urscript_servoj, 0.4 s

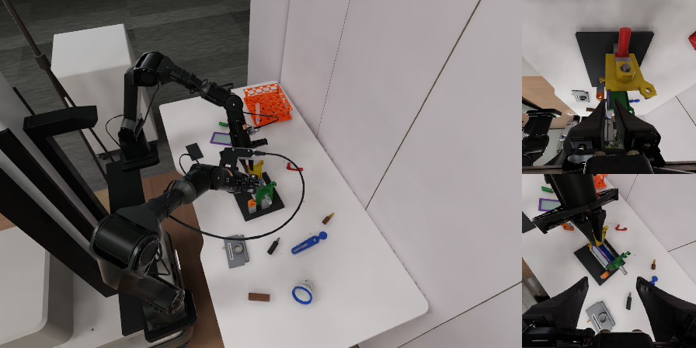R joints 42 82 -51 -15 27 -2, 291 -76 200, 50 33 -80, 76 -61 23, 79. L joints -27 111 -77 -36 50 -96, 339 30 134, 2 -52 -86, 100 3 1, 13. Camera 134 -627 959, 22 58 -78, 93 -36 0
servoj([0.7244, 1.4250, -0.8937, -0.2669, 0.4773, -0.0302]) # right
rq_move(53) # right
servoj([-0.4694, 1.9338, -1.3439, -0.6215, 0.8690, -1.6757]) # left
rq_move(222) # left

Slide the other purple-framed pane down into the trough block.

rq_move(52) # right
servoj([-0.4631, 1.9185, -1.3606, -0.6012, 0.9012, -1.6924]) # left
